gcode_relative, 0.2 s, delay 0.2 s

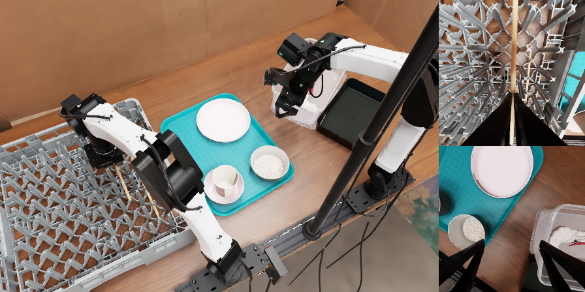R 327 -117 152, 18 19 -97, 62 -78 -4, 82. L 382 404 137, 8 1 -100, 0 -100 -1, 6. Camera -155 363 941, 47 -25 -84, -47 -88 0

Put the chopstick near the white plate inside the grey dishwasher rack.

T1 G91 G1 X-7.6 Y20.6 Z-0.3 A0.5 B-0.1 C0.6 S90.6
T2 G91 G1 X-1.3 Y-0.6 Z-13.5 A-0.1 B0.0 C-0.1 S0.0
